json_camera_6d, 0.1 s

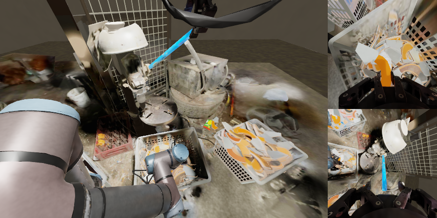R 84 -273 342, -11 13 99, -15 -98 12, 87. L 20 393 705, -18 65 74, 34 -66 66, 35. Camera 1016, -3 -72 -69
{"right": {"position": [0.084, -0.273, 0.342], "rotation": [-0.983, 0.136, -0.125, -0.151, -0.981, 0.118], "gripper": 0.087}, "left": {"position": [0.020, 0.393, 0.705], "rotation": [-0.923, -0.371, 0.103, 0.342, -0.664, 0.665], "gripper": 0.035}}

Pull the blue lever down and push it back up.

{"right": {"position": [0.084, -0.273, 0.343], "rotation": [-0.983, 0.136, -0.126, -0.151, -0.981, 0.118], "gripper": 0.088}, "left": {"position": [0.038, 0.342, 0.688], "rotation": [-0.805, -0.504, 0.313, 0.585, -0.589, 0.558], "gripper": 0.000}}
